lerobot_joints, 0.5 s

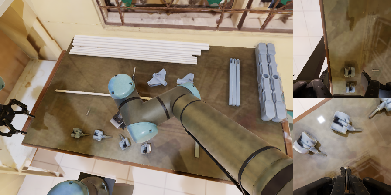R joints 127 -76 113 -127 -90 70, 327 140 79, 0 0 -100, 54 84 0, 5. L joints 135 -93 115 -94 -107 139, 215 562 171, 0 -42 -91, 100 -2 1, 65. Camera 102 -15 811, 42 17 -89, 19 -98 -9
{"right_j1.pos": 127.3, "right_j2.pos": -76.0, "right_j3.pos": 113.2, "right_j4.pos": -127.2, "right_j5.pos": -90.5, "right_j6.pos": 70.5, "right_grip.pos": 5, "left_j1.pos": 134.7, "left_j2.pos": -92.5, "left_j3.pos": 115.3, "left_j4.pos": -94.3, "left_j5.pos": -107.3, "left_j6.pos": 139.5, "left_grip.pos": 74}

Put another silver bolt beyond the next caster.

{"right_j1.pos": 136.7, "right_j2.pos": -59.1, "right_j3.pos": 91.3, "right_j4.pos": -122.3, "right_j5.pos": -90.4, "right_j6.pos": 79.8, "right_grip.pos": 0, "left_j1.pos": 134.7, "left_j2.pos": -92.5, "left_j3.pos": 115.3, "left_j4.pos": -94.3, "left_j5.pos": -107.3, "left_j6.pos": 139.5, "left_grip.pos": 75}
